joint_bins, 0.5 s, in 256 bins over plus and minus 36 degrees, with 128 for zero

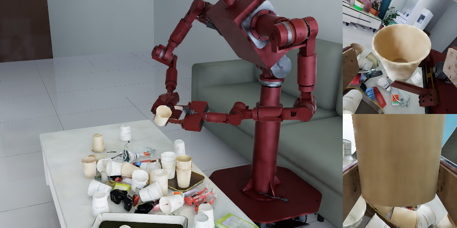R joints -22 71 2 -67 57 -31 -41, 389 -32 267, 58 81 -10, 76 -50 41, 56. L joints 59 92 -46 -85 -11 -6 -11, 348 47 320, 73 -68 -6, -57 -65 50, 73. Camera 964 1673 955, -33 -88 -34, -94 35 0

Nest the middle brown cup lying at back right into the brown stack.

128 128 128 128 128 128 128 187 107 150 125 152 117 131 148 255
